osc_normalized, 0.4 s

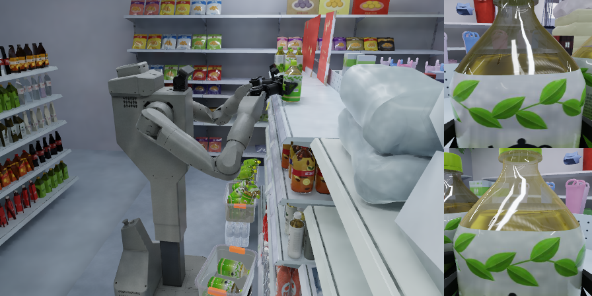R 662 112 98, 83 52 19, 53 -85 0, 87. L 665 225 96, 94 -29 17, -29 -96 -2, 87. Base. Camera 538 -1690 385, -12 93 -34, 99 13 0

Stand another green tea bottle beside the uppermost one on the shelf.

[0.033, 0.007, -0.023, 0.006, -0.009, 0.002, -0.50, 0.022, 0.002, -0.018, -0.010, -0.014, -0.003, -0.52, 0.000, 0.000, 0.000]
